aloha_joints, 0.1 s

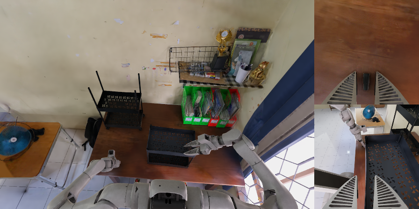R joints -90 -77 25 -130 41 -35 71, 335 -139 371, 1 71 -70, 100 -5 -3, 39. L joints 106 62 -3 -115 -92 40 40, 327 396 22, 34 6 -94, 17 -99 0, 43. Camera -103 43 1389, 62 3 -78, 7 -100 2
[1.857, 1.087, -0.056, -2.014, -1.607, 0.692, 0.699, 0.36, -1.566, -1.341, 0.433, -2.270, 0.717, -0.613, 1.245, 0.33]

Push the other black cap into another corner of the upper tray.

[1.846, 1.084, -0.045, -2.006, -1.601, 0.691, 0.695, 0.06, -1.566, -1.341, 0.433, -2.270, 0.717, -0.613, 1.245, 0.33]
